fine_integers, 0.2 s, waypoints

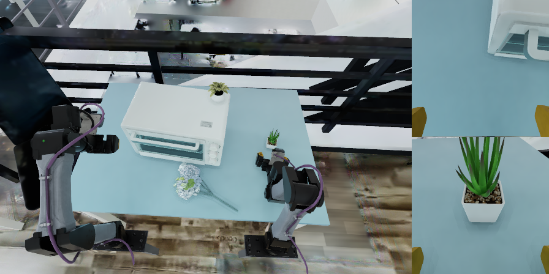R 398 -353 48, 93 -15 -34, -15 -99 1, 93. L 285 350 318, 50 0 -87, -1 -100 0, 89. Camera -83 -32 979, 53 1 -85, 4 -100 1
39780,-35332,4834,24880,-1844,17501,9300,28521,35008,31764,-30345,106,-8081,8875

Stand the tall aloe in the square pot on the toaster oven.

40207,-35594,5538,24553,-2074,17801,9300,27655,34787,32391,-30315,339,-8295,9004
